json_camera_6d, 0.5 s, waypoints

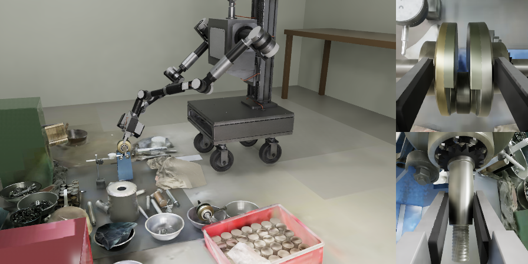R -455 59 2150, -28 82 -50, -76 -51 -40, 15. L -435 47 2072, -39 90 21, -26 -33 91, 40. Base. Camera 1007, 0 -94 -34
{"right": {"position": [-0.455, 0.059, 2.150], "rotation": [0.584, -0.269, -0.766, -0.761, -0.511, -0.401], "gripper": 0.015}, "left": {"position": [-0.435, 0.047, 2.072], "rotation": [-0.883, -0.300, -0.361, -0.260, -0.328, 0.908], "gripper": 0.040}, "base": [0.000, 0.000, 0.000]}

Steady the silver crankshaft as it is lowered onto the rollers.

{"right": {"position": [-0.454, 0.073, 2.154], "rotation": [0.574, -0.266, -0.774, -0.767, -0.506, -0.395], "gripper": 0.011}, "left": {"position": [-0.435, 0.061, 2.076], "rotation": [-0.886, -0.299, -0.354, -0.255, -0.324, 0.911], "gripper": 0.000}, "base": [0.000, 0.000, 0.000]}
